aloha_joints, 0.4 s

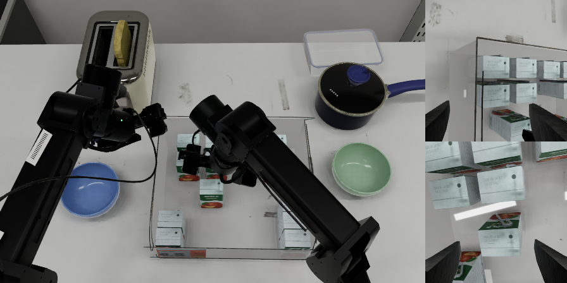R joints 43 131 140 -89 -4 51, 339 9 125, 13 19 -97, -14 -97 -21, 74. L joints -15 102 107 -65 19 -24, 404 142 192, 35 -44 -83, 2 -88 47, 70. Camera -24 6 898, 50 1 -87, 0 -100 -1
[-0.258, 1.778, 1.876, -1.128, 0.329, -0.421, 0.79, 0.743, 2.293, 2.447, -1.545, -0.076, 0.897, 0.84]

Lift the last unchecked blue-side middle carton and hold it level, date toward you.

[-0.150, 1.748, 1.776, -1.058, 0.578, -0.385, 0.79, 0.846, 2.408, 2.635, -1.683, 0.139, 0.865, 0.85]
